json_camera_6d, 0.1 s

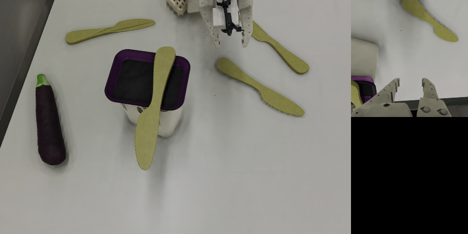R 75 -106 435, 9 79 61, 99 -3 -11, 29. Camera 495, -1 -43 -90
{"arm": {"position": [0.075, -0.106, 0.435], "rotation": [0.062, -0.612, 0.788, 0.994, -0.035, -0.105], "gripper": 0.029}}

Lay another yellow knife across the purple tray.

{"arm": {"position": [0.116, -0.115, 0.478], "rotation": [-0.087, -0.622, 0.778, 0.980, -0.194, -0.045], "gripper": 0.030}}
